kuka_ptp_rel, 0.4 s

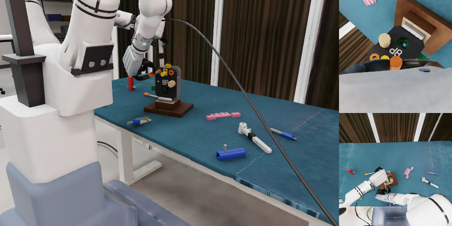R joints 129 -77 -29 -107 -58 38 -76, 363 52 170, 77 -17 -61, -32 72 -61, 15, tips -8 100 115, -25 114 146, -24 69 86, -40 74 73, -55 78 62. L joints -75 -54 3 -118 59 53 79, 450 87 265, 68 16 -71, 27 -96 4, 13, tips -13 98 114, 3 114 148, 10 72 83, 28 75 80, 45 79 71. Camera -314 -648 377, 70 63 -35, 67 -74 0

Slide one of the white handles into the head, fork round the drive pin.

R: PTP_REL {A1 -0.99, A2 0.13, A3 0.60, A4 3.09, A5 -3.39, A6 -1.88, A7 3.26}
R: GRIP(0.0)
L: GRIP(0.0)
